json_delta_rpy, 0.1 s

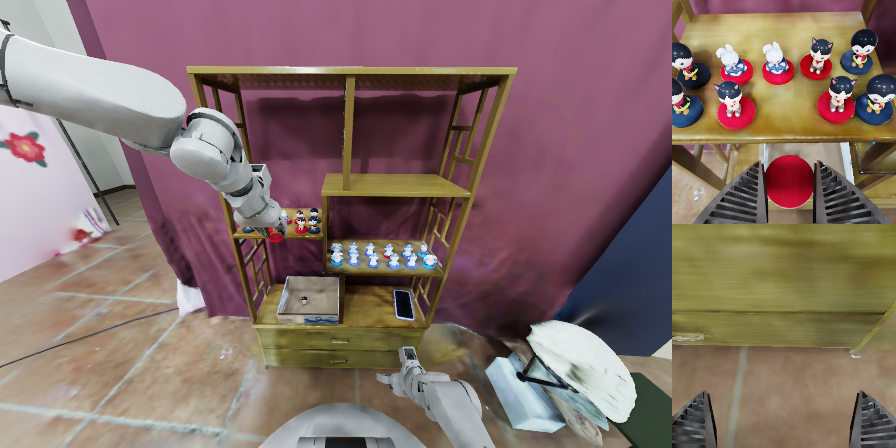R 427 -204 -71, 50 4 -86, 3 -100 -4, 119. L 541 206 491, 61 -1 -80, -2 -100 0, 42. Base. Camera 32 25 784, 89 0 -45, 0 -100 1

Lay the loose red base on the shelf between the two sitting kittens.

{"left": {"position": {"x": 0.7, "y": 0.3, "z": 0.9}, "rotation": {"roll": 0.0, "pitch": -0.1, "yaw": 0.1}, "grip": 0.32}}
